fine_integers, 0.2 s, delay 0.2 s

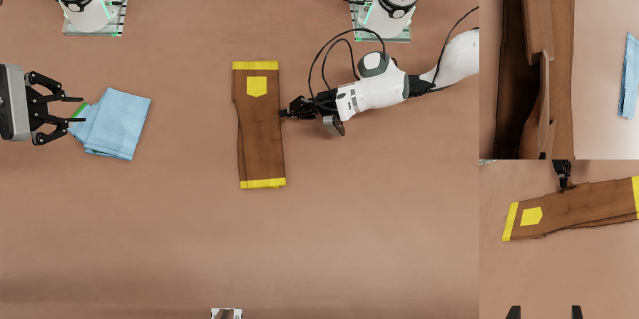R 553 -313 389, -36 58 -73, 93 11 -36, 39. L 383 160 44, 2 -87 -49, 1 -49 87, 12. Camera 873 28 1040, -32 -1 -95, -2 100 0
55256,-31326,38856,-17099,-16869,-2165,3869,38350,16033,4367,20824,274,177,1167

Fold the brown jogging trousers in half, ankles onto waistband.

55243,-31320,38850,-17078,-16877,-2175,3832,38424,16107,4146,20962,234,198,39
